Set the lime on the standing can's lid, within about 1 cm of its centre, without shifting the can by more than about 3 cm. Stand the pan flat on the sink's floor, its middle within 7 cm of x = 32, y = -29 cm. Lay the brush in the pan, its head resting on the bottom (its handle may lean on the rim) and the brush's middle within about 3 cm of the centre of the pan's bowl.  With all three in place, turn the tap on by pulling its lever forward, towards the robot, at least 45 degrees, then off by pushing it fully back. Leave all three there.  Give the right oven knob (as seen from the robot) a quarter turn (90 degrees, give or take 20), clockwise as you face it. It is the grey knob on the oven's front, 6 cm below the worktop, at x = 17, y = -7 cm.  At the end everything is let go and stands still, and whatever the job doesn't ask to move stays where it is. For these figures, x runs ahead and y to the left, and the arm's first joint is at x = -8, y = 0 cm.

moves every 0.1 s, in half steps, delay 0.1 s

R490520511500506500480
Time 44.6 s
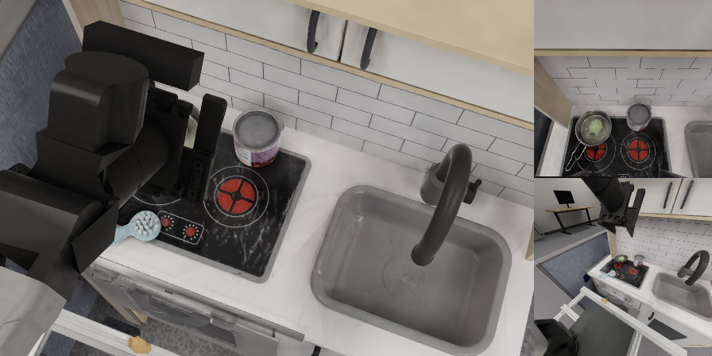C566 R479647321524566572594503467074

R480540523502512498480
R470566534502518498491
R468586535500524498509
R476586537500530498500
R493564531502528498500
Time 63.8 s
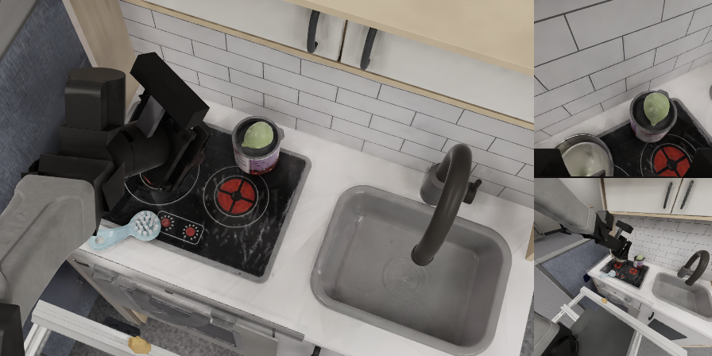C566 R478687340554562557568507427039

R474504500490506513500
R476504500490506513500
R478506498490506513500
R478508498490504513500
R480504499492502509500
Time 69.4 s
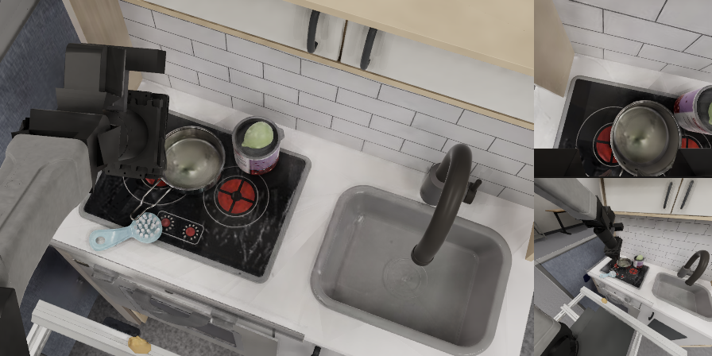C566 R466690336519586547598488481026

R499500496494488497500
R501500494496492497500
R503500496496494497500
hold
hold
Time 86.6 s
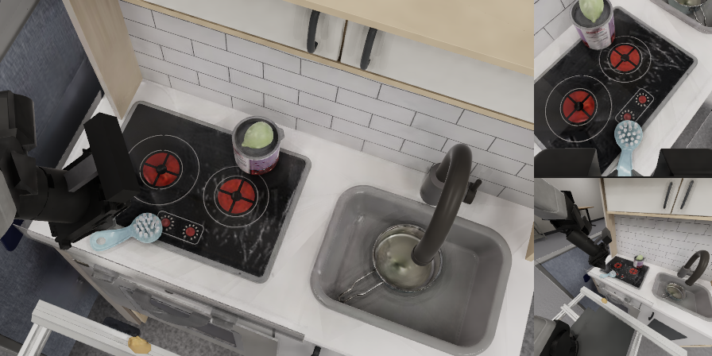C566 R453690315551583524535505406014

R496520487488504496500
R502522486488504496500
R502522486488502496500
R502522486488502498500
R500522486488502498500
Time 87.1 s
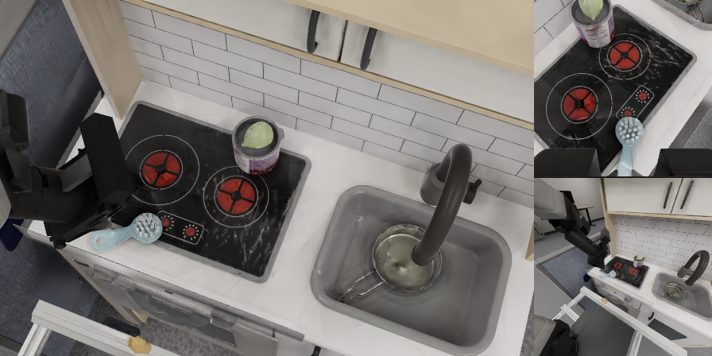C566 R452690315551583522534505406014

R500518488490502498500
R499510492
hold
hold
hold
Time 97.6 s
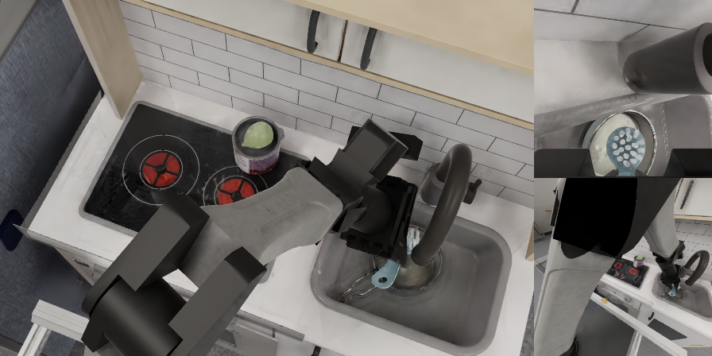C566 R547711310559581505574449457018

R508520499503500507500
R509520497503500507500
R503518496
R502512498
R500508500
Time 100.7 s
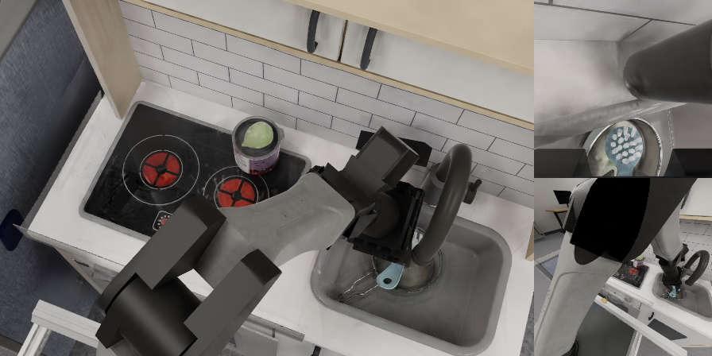C566 R549715310555583507577453456027

R502494500500500498495
R506488503
R505486505
R505486505
R505488505
R506488503
R506488503
R506488503
R506488503
R506488503
R506488503
R506488503
R506490503
R506490503
R506490503
R503490505
R503490505
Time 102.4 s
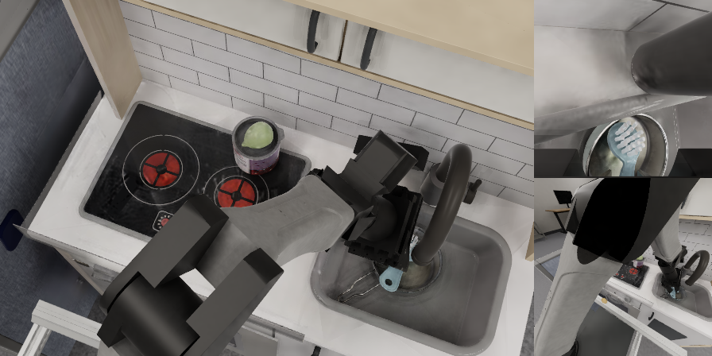C566 R548716309554584506577453457027

R503492505
R504496503
hold
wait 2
R492482499499500496500
R484464497495500491500
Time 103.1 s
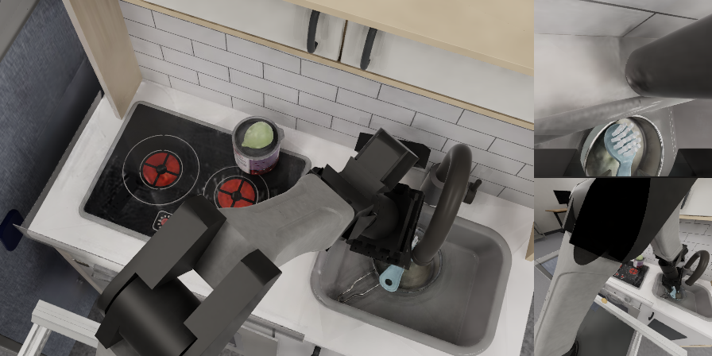C566 R549715310555583507576453456027

R466442486498500488500
R448434473500500490500
R430438460509500495500
R427444453520502499500
R441466454530504505500
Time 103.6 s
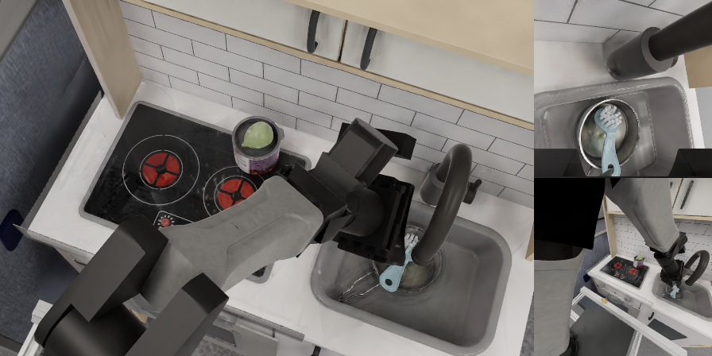C566 R543700306562577510572448454027

R457484467537502508500
R477504478543500509500
R483516479545500511500
R486518486547496512500
R489516494547494510500
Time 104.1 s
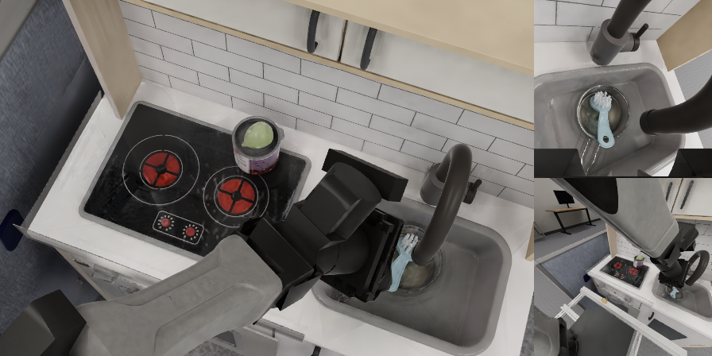C566 R537693297564573525570460441027

R492510499549494508500
R494510499549494508500
R496510501552494506500
R500510502552494506500
R504508503550494504500
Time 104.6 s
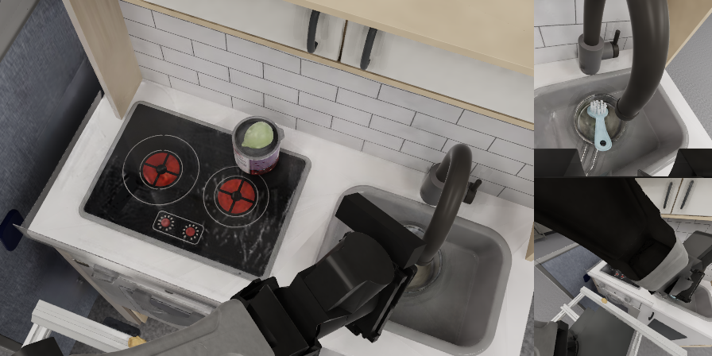C566 R539692292564564543568479430027

R510504504550494504500
R523498506551498500500
R536500506549500498500
R552506515541498497500
R560520520535498500500
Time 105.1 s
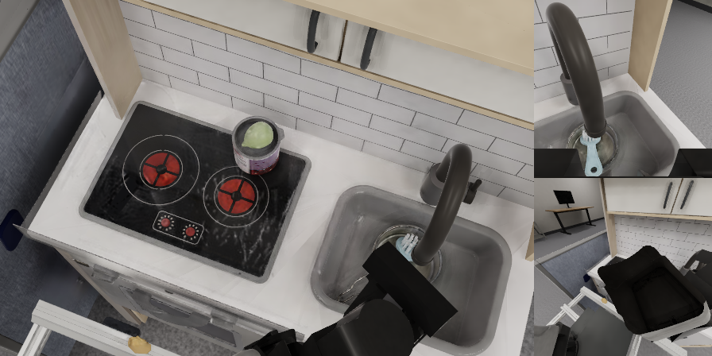C566 R547688289569546556564497424027

R565520525529496499500
R572504540527484498500
R575496549527474498500
R553502545520472501500
R534516550517464509500
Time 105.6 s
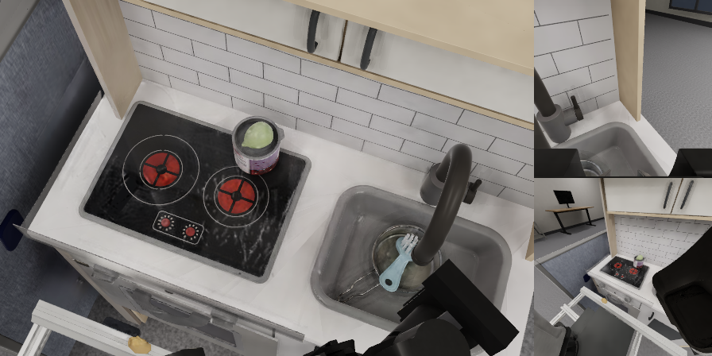C566 R564687293569533565567507426027

R518530554512458514500
R513538559509452518500
R501546557505450521500
R487554555502448525500
R477560553500446526500
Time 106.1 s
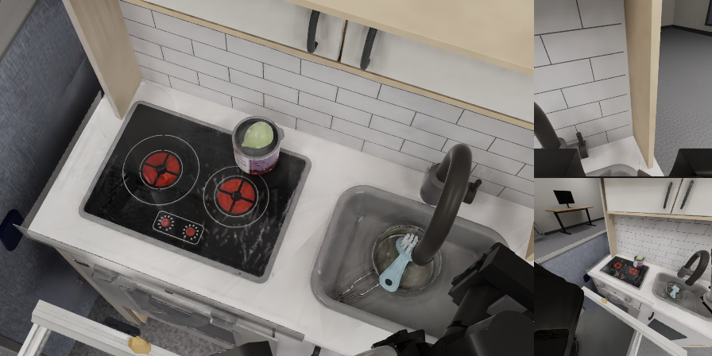C566 R574681303553524581582510443027

R470564550498444526500
R464564549496444526500
R460566532496458524500
R459566530494462523500
R459566528494464523500
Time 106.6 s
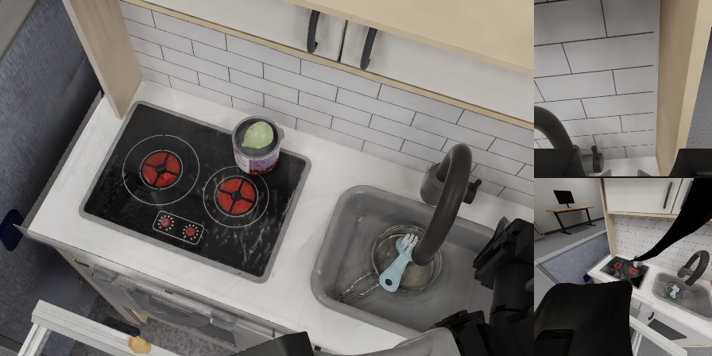C566 R577680311531524592593512465027

R467564531496464524500
R464564522496472522500
R460564522496474522500
R460564522496474522500
R468560525497474520500
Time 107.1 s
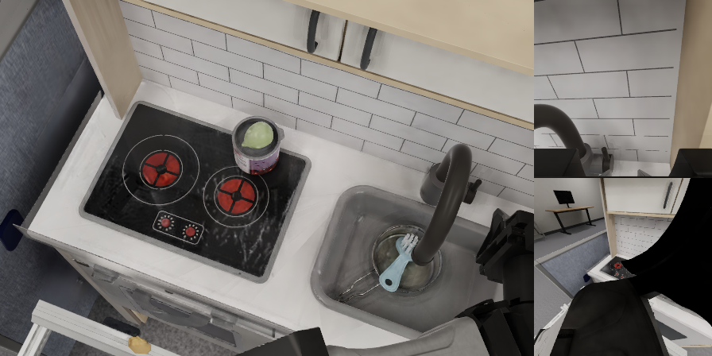C566 R576681315516526595597514479027

R468558525497474520500
R466558523497472520500
R467560517496478522500
R466560511496484522500
R465564506496488522500
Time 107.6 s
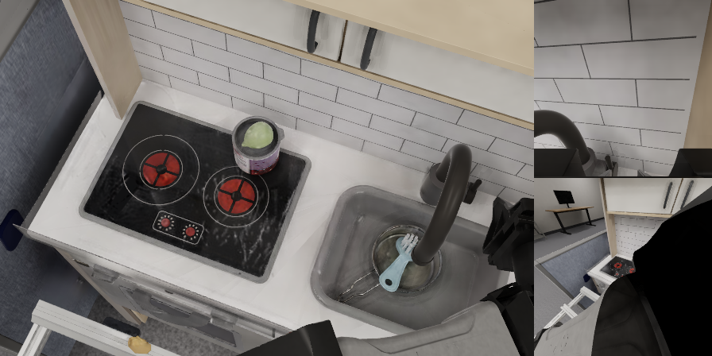C566 R576680318506526596598515490027

R469562505497490520500
R473558506499490518500
R475556506499492516500
R479550507498494514500
R485532504498496510500
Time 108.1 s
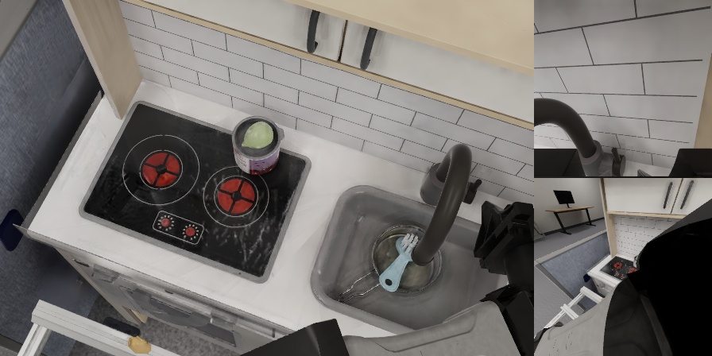C566 R573685319502527596598520493027

R489514502
R496502499
hold
hold
hold
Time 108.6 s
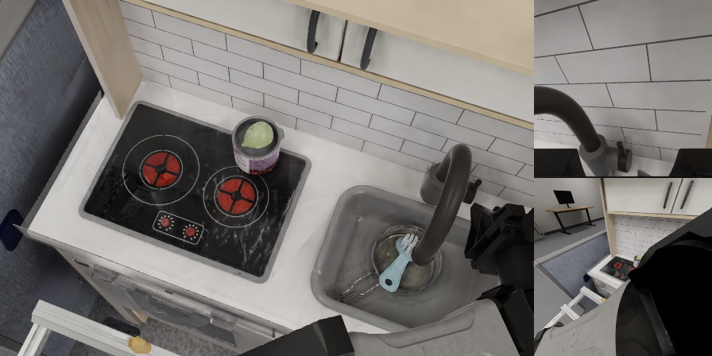C566 R571688319499528596597524494027

R500502512
R500500526
R502498527
R503500533
R507504532
R512506528
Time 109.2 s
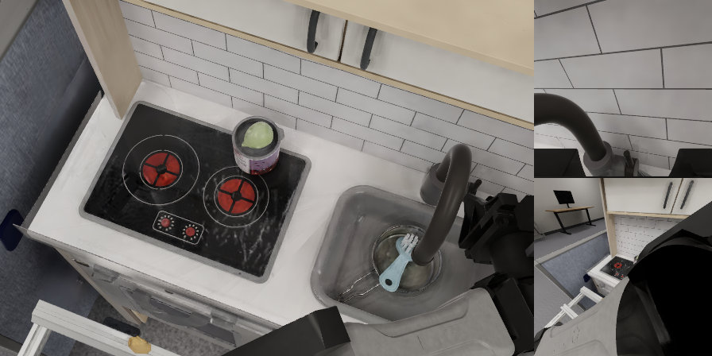C566 R570688323497527596597523497027

R515504521498506498500
R517500517498508498500
R519494517499508496500
R521492522499508496500
R518494523499506496500
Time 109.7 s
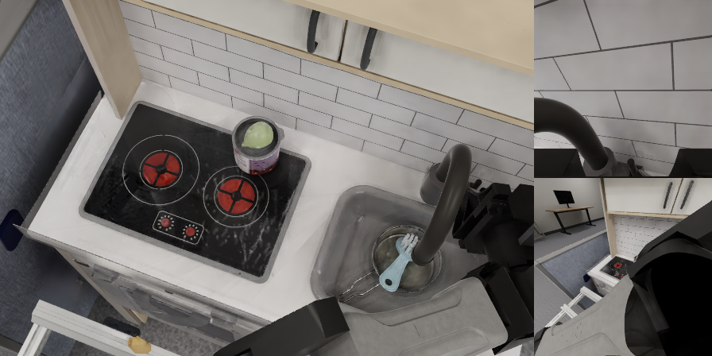C566 R568689326496527596597525497027

R518494525499506496500
R519494519499506496500
R516494515499506496500
R516496511499506496500
R517496507499506496500
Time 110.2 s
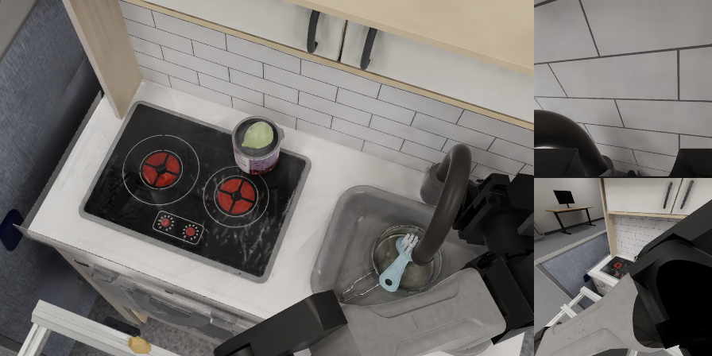C566 R569689329496527596597525497027

R517496507499506496500
R517496507499506496500
R515496505501506496500
R510496504
R506496501
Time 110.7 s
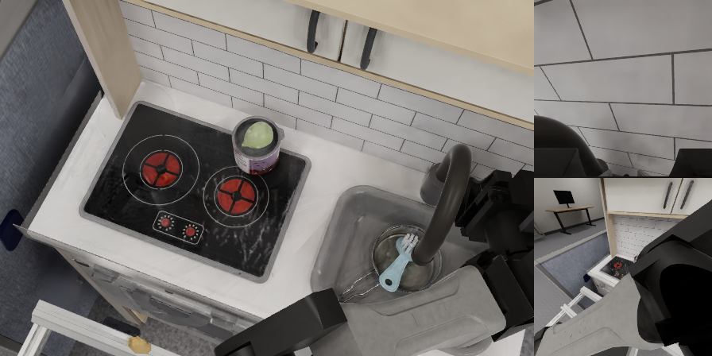C566 R570689330499528596597523495027

hold
hold
R498500500500498502495
R498502500500498502495
R498502500500498502495
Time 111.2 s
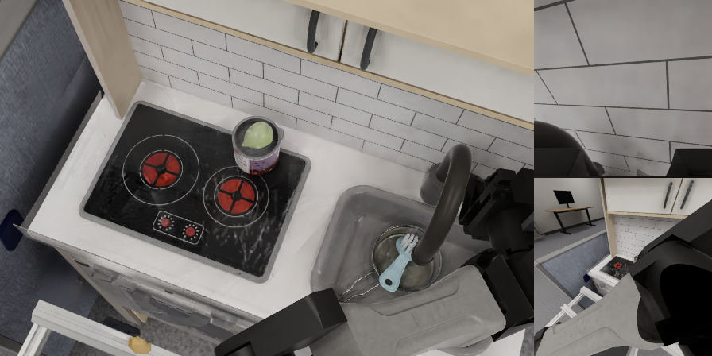C566 R571689330500527596597522494022

R496502497500498502495
R496502497500498502495
R496502497500498502495
R498500498500500500495
R500500500500500500495
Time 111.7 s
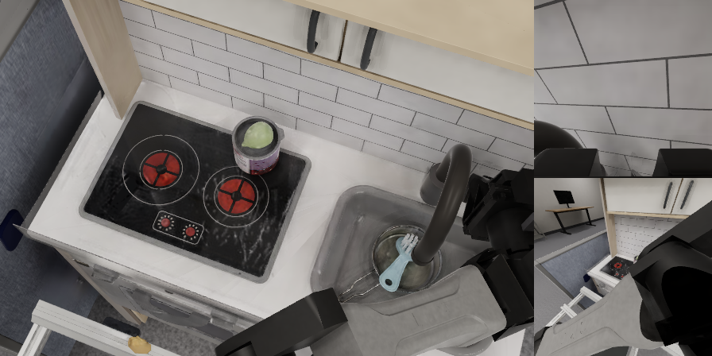C566 R571689330499528596597523494011

R500500498500500500495
R500500498500500500495
R500500498500500500495
R500500500500500500508
hold
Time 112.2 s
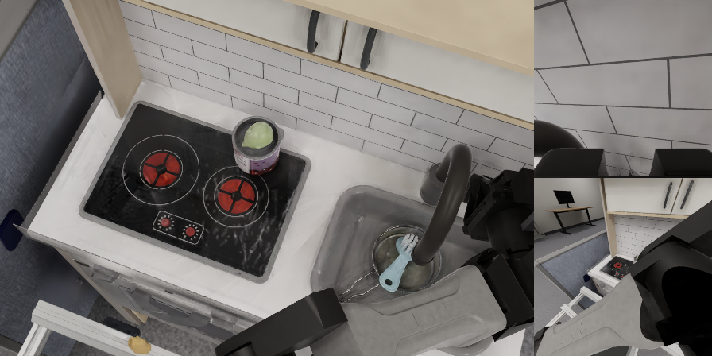C566 R571689330499528596597523494008

hold
hold
R494504485
R487506469
R480512458
R474518451
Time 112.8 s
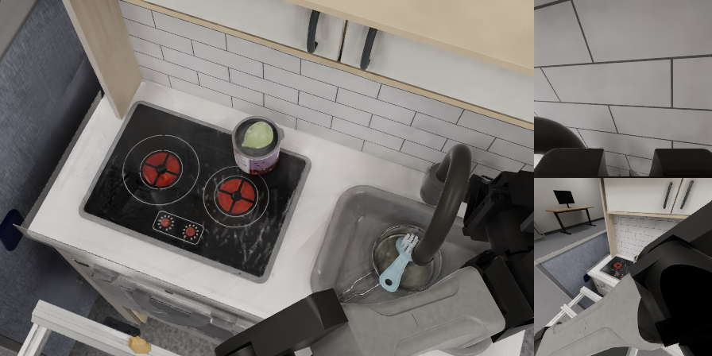C566 R570689330499527596598522495008

R475518453496502510500
R473520453496502513500
R473522453495502517500
R472524451495504519500
R472524451494504523500
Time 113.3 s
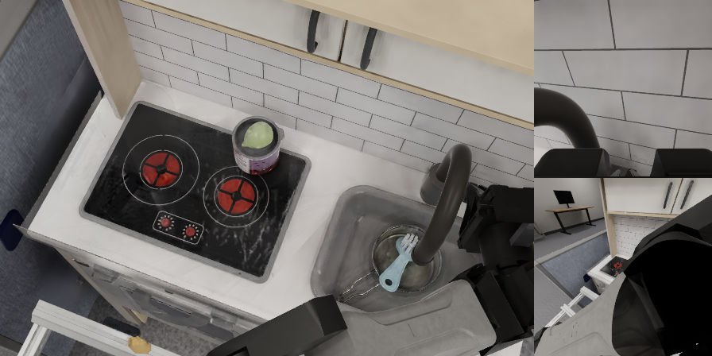C566 R569690327499525597599512497009

R472524451494504525500
R472522451494504525500
R470524448493506527500
R469524442493506529500
R471522445493506531500
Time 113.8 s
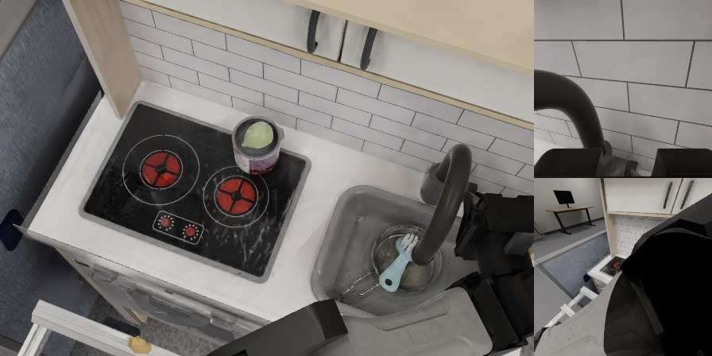C566 R568691325499525597600509498010

R472518449493506531508
R472518451493506533500
R472518451493506533500
R471516453495506532500
R473512455495506530500
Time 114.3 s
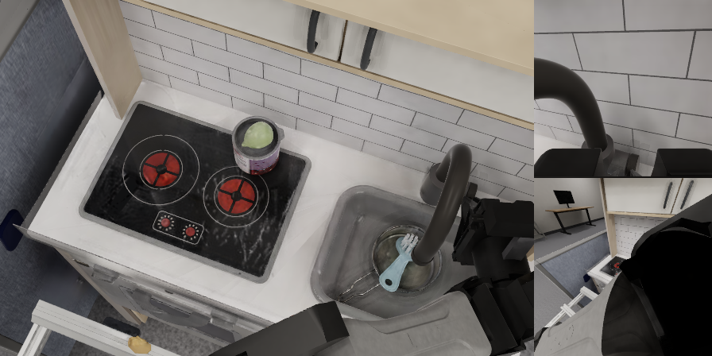C566 R568692324499526597599510498010

R475512455495506530500
R475512457495506530500
R475510457495506530500
R476516451495506530514
R476520447495506530506
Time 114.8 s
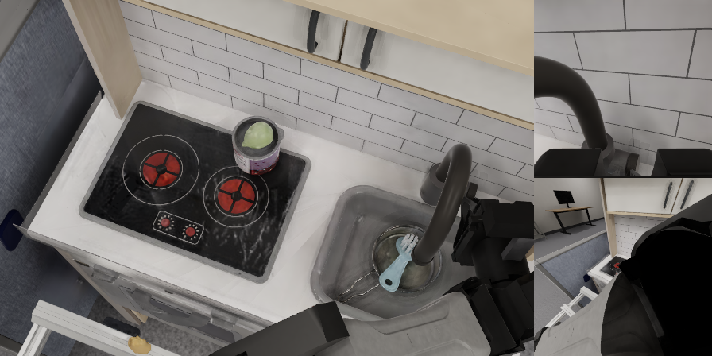C566 R568692323500526597600510498010

R479516452496504526500
R485496477500502514495
R487484496503498507505
R485482504
R485482504
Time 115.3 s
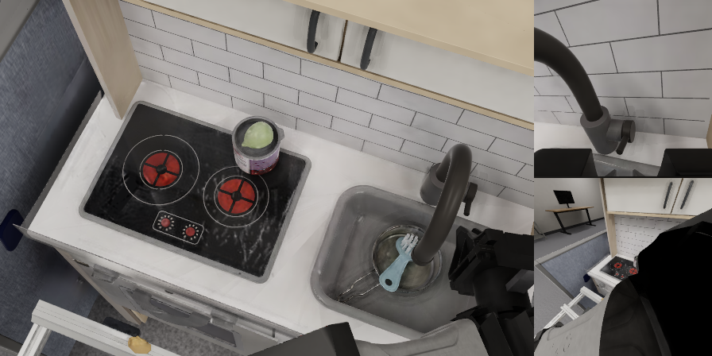C566 R568697315501529596597522492017

R485482504
R487484504
R491484505
R495480503
R500478502
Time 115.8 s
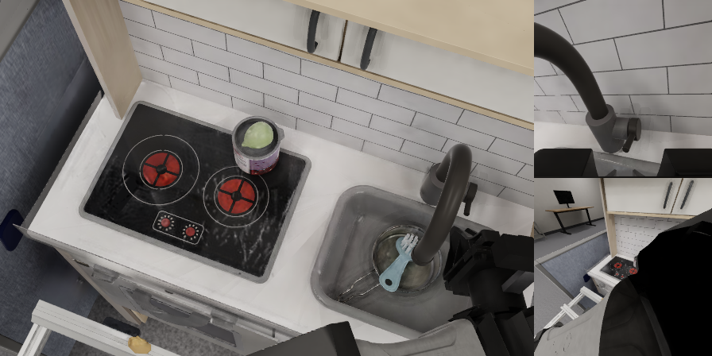C566 R566697315499528596597525494016

R502482500
R504492501
hold
R502506498
R502506498
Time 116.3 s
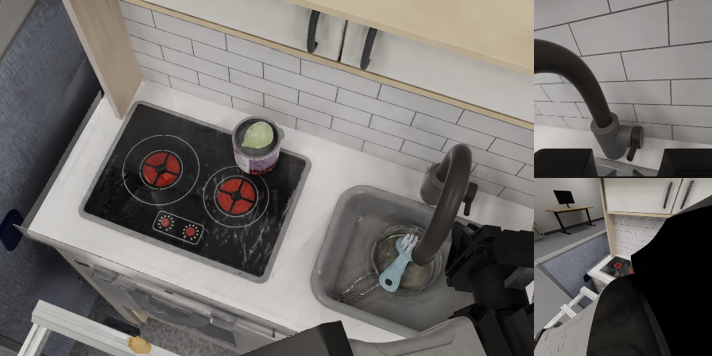C566 R565694316499527596597523494016

R502506498
R502506498
R502506498
R502506498
R502506500
R502506500
R502506500
R502506500
R502506500
R502506500
R502504500
R505516497498500500495
R507528495498500500495
R505544495498500500495
R505556497
R504550503
R503540509500500498505
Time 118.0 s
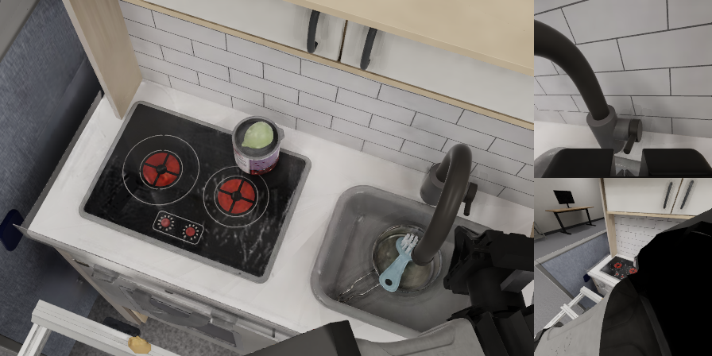C566 R566698316499528596597524494003

R504526515
R503516519
R500510524
R497506528
R501500520
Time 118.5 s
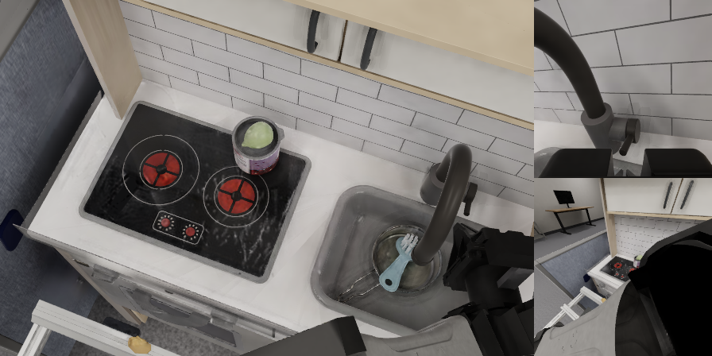C566 R566700317499527596598522495003

R506492513
R511484508
R513476508
R512474512
R510472514
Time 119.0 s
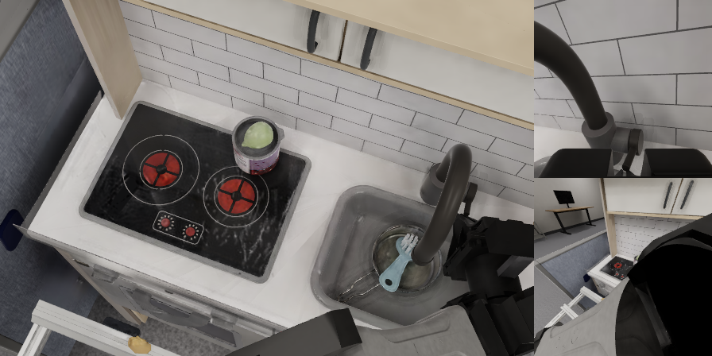C566 R566698320498526596597522496003

R510470516
R511466520
R513464522
R514466525
R515474523
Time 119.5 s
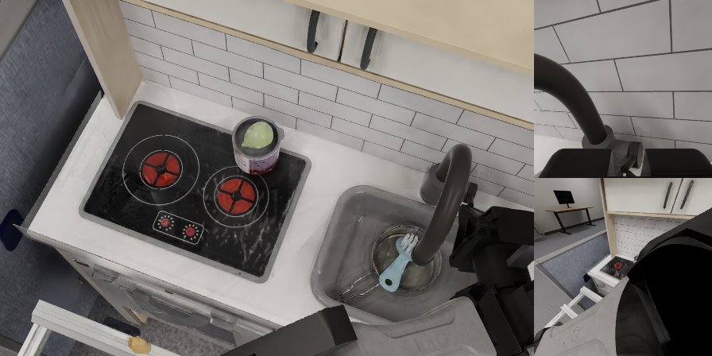C566 R567694323498527596597524496003

R513482520
R512486516
R511492518
R511498520
R509502520
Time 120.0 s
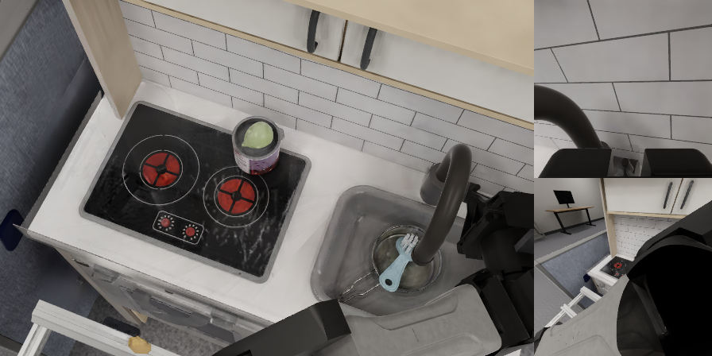C566 R569691325499527596597522495003

R505506517
R502506511
R502506511
R502506511
R502506511
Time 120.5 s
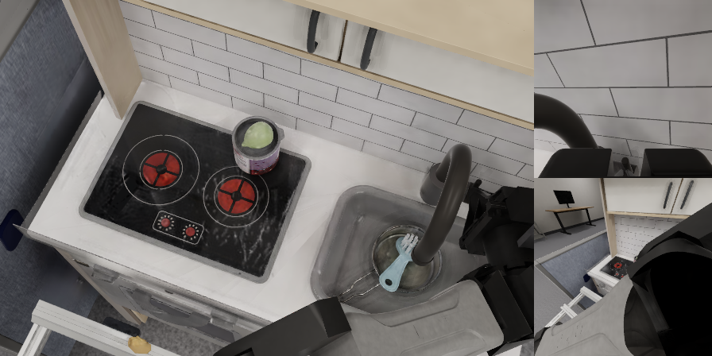C566 R570690326499527596597523495003

R502506511
R503506509
R503506509
R507502495
R509500483
R510498475
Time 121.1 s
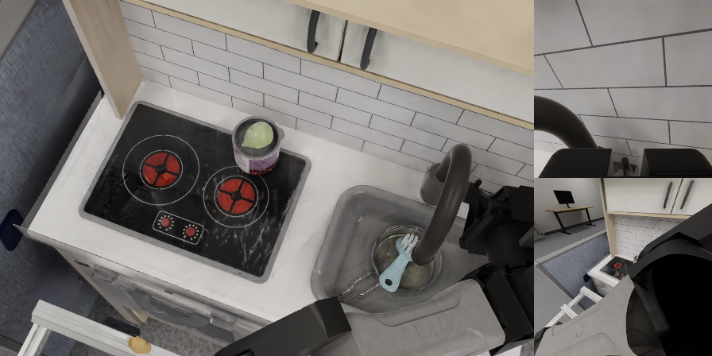C566 R570690326499527596597524494003

R508498475
R503486468
R501472456
R501470460
R501468468
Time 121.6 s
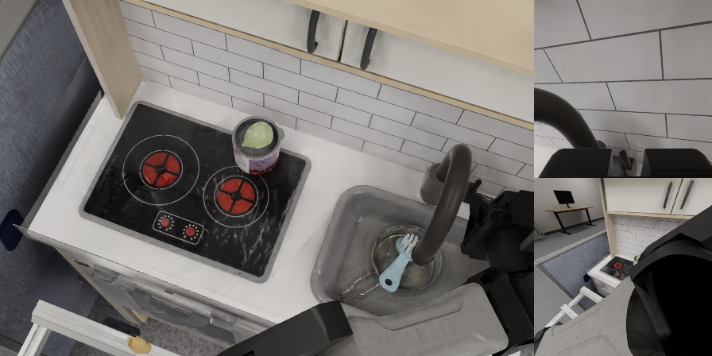C566 R570691324499529596597524494003

R497462481
R494460489505496497500
R495460491505496495500
R495458493505496495500
R497460493503498494500
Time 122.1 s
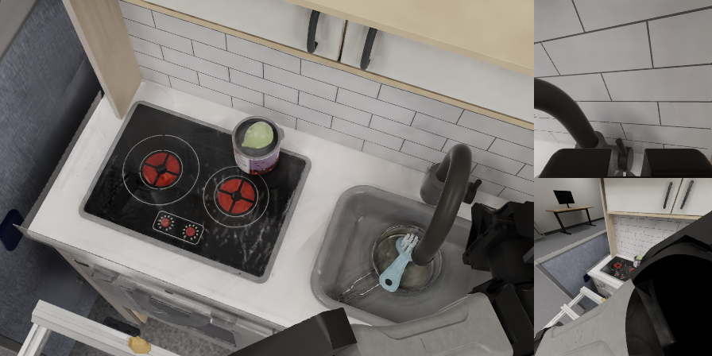C566 R570692321499529596596525493003

R499466494
R501480494
R501500494
R499514496
R498518498
